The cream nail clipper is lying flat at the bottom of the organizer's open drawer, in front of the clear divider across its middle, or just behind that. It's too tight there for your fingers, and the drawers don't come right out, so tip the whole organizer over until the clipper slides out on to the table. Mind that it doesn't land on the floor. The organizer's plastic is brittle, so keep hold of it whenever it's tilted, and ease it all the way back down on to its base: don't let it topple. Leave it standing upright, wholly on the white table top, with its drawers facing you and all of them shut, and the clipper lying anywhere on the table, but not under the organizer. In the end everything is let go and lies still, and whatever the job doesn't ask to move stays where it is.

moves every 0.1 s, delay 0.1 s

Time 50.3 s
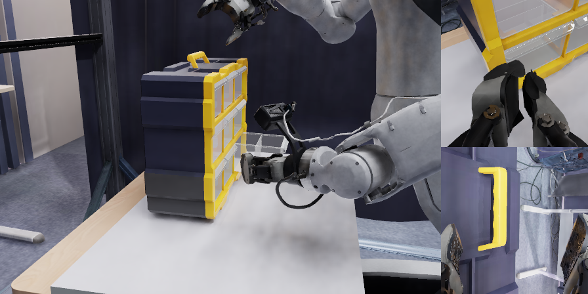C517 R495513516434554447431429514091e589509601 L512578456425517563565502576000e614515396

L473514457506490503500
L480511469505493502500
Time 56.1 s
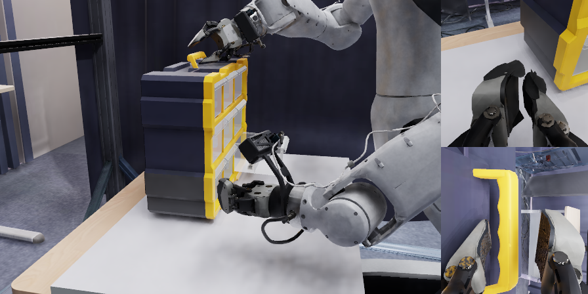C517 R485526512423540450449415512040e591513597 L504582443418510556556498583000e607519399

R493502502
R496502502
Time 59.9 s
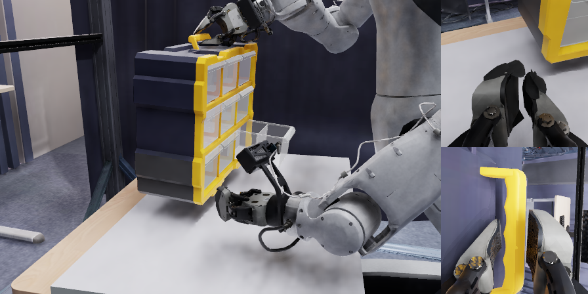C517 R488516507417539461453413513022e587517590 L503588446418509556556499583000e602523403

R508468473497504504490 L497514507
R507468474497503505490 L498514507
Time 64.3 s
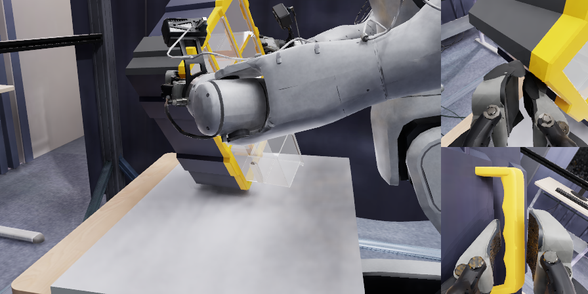C517 R511524551404485476483463591022e635508606 L485531464459503591591498541000e579507381

R525561548488506483490 L526470555498509500500e490491494
R524565543488505482490 L527477554498508500500
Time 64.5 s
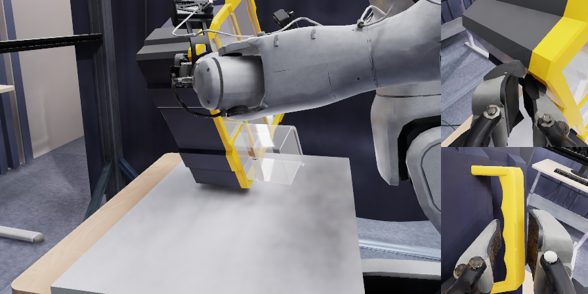C517 R515532564402491483486476596022e639503608 L491525477465505594594499535000e578506381

R525568538488503481490 L527480553498506500500
R524564530489501482490 L524485549499504500500
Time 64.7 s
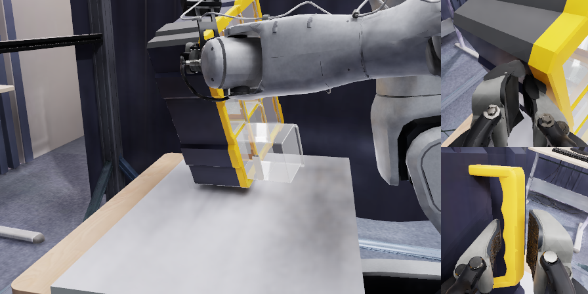C517 R518543571401500485486486598022e641501609 L495522487468507594595499532000e577508382

R521557526490501485490 L522488545500503500500
R517546520492500490490 L518494537499503500500
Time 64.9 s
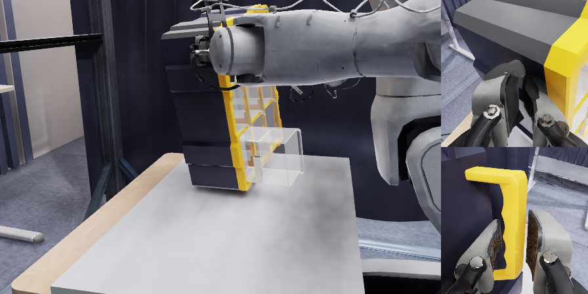C517 R520550575401505486485492599021e642500609 L498521494469508595595499532000e576509384

R515539516493500492490 L517495532499503500500
R513529512493499496490 L514491528
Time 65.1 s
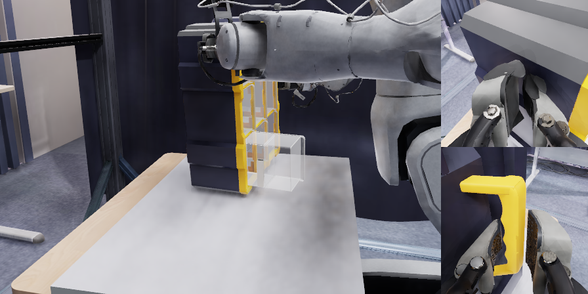C517 R522557580401509486486498599020e642501608 L501520501470509595595499530000e575512387

R512521511492499499490 L514487526500502500500
R512514512491499503490 L516479530500503500500
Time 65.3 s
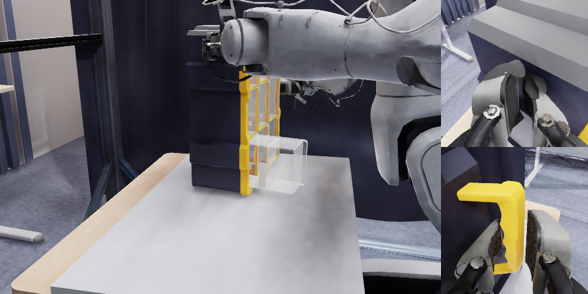C517 R523560582401508485486501599020e643502607 L503519505470510595595499530000e575513389

R512508514490500505490 L518472534500504500500
R513509516488500506490 L522467541501504501500
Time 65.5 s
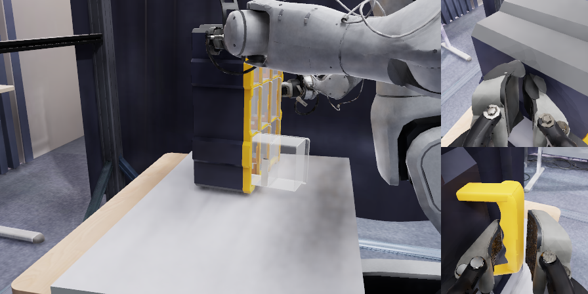C517 R524560585401503486486507599020e643503606 L505515511471512595596499529000e573515392

R514510517486499508490 L525466545500504500500e489517530
R514512517486499507490e500515487 L527468547500505500500e487517536
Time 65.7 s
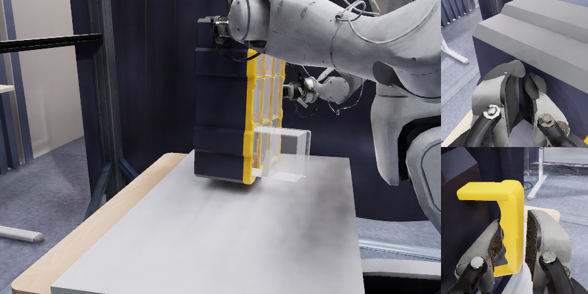C517 R526561590401495486485514598020e643506604 L508509519472513595596499528000e570518397

R514513516486499504490 L526470547500505500500
R514514514488499503490 L525475545500504500500
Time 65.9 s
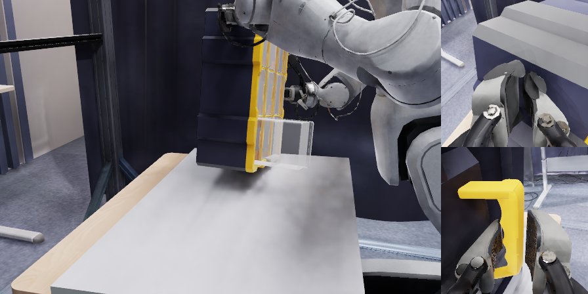C517 R528563595402488487484524596020e642509602 L513502530474513596597499526000e566521406

R514515512488499503490 L525478543500504500500
R512514509490498502490 L522483536500504500500
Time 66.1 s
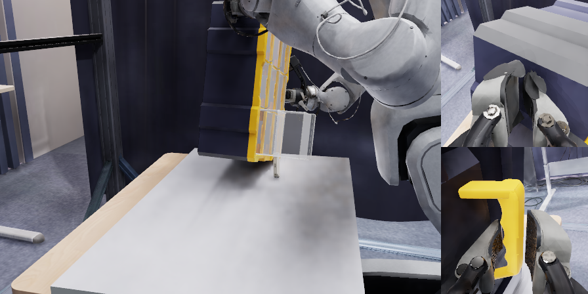C517 R529564598402483488484530594019e641512600 L516498538476514596597500524000e563523413

R511514506491498501490 L519487531499504500500
R509513504493498500490 L515492524499503499500
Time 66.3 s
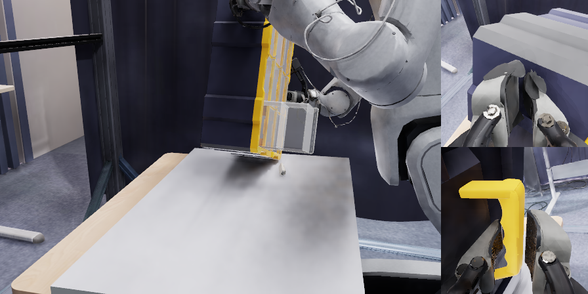C517 R530565600403481489483535592019e639513599 L519496543477515596597500523000e561523418

R509512502494499500490 L513494519
R508510499496499499490 L510497513
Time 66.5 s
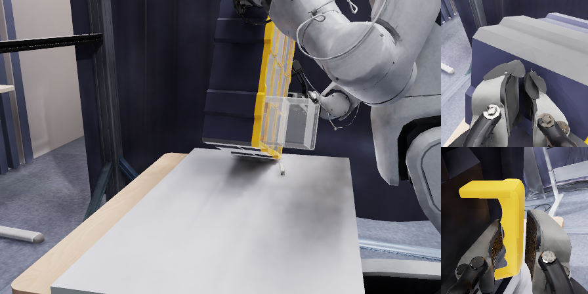C517 R531566601403479490482537591019e639514598 L520495546478515596597499523000e560523421

R507510498497498498490 L508498509
R507509496498498498490 L507500505
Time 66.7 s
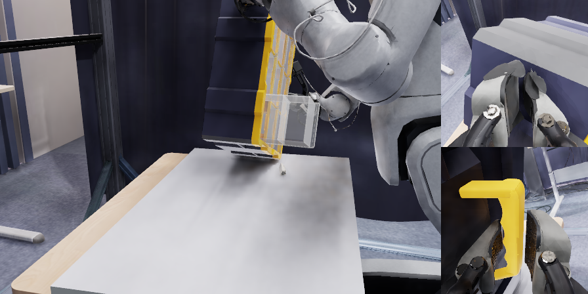C517 R531566602403479490482537591019e638515598 L520495547478515596597499523000e560523422

R507508496499498498490 L506501503
R507508495499498498490 L505501502
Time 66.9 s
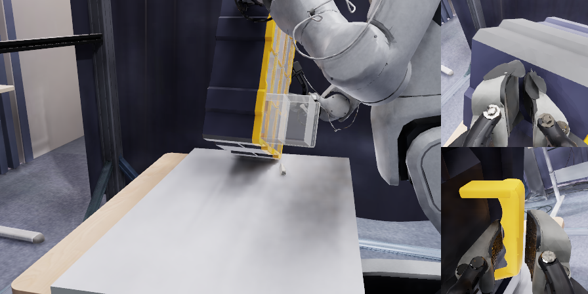C517 R531566602403479490482537591019e638515598 L521494548478515596597499523000e560523422

R506508495499498498490 L505501502
R506508495499498497490 L505501502
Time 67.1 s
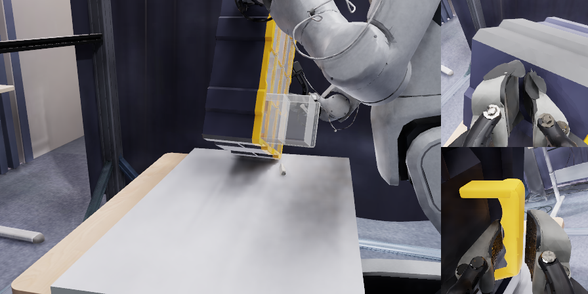C517 R531566602403478490482537591019e638515598 L521494548478515596597499523000e560523422

R507508495499498497490 L505501502
R507508495499498497490 L505501502
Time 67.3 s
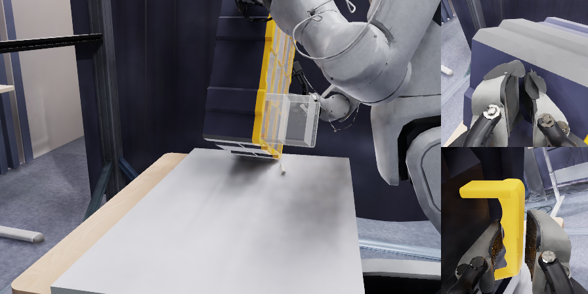C517 R531566602403479490482537591019e638515598 L521494548478515596597499523000e560523422

R507508495498498498490 L505501502
R506508495498498498490 L505501502
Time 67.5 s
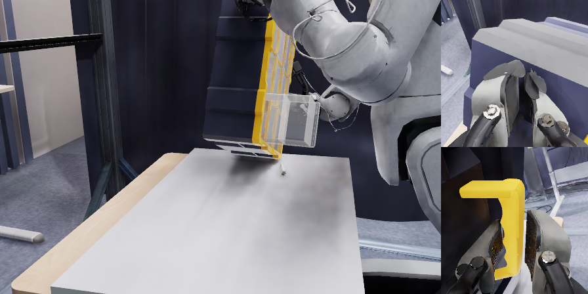C517 R531566602403479490482537591019e638515598 L521494548478515596597499523000e560523422

R506506494500499498490 L503503496
R505503492501500499490 L500505491
